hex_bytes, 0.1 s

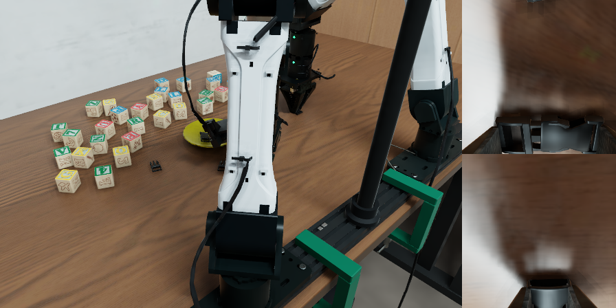R 165 443 857, 1 100 -1, 72 0 70, 18. L 55 443 593, 0 100 -1, 26 1 97, 48. Camera 456, 0 56 83, 100 0 0

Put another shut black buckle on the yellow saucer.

800800800800800800FFF8008008008008008008F9
